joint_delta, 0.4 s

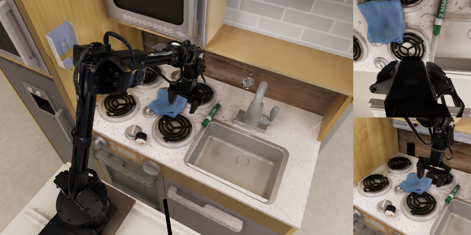R joints -8 25 2 4 72 -12, 344 -41 101, -16 9 -98, 2 -100 -10, 52. Camera -88 -266 644, 55 31 -78, 49 -87 -1

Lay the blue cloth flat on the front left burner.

R576506534492444569484
